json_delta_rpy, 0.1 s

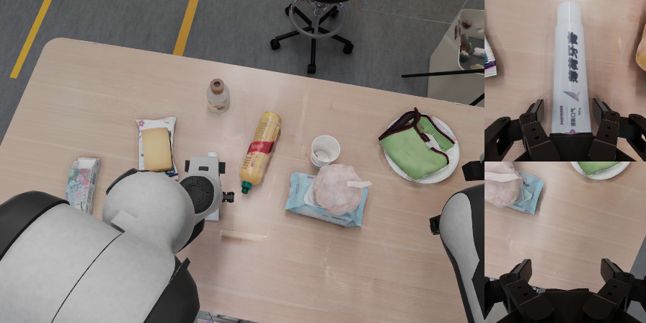R 350 -378 286, 0 0 -100, 25 -97 0, 85. L 390 132 20, 24 6 -97, 14 -99 -2, 60. Camera 148 -2 1010, 34 6 -94, 18 -98 0

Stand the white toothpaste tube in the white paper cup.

{"left": {"position": {"x": 0.2, "y": 0.0, "z": 0.3}}}
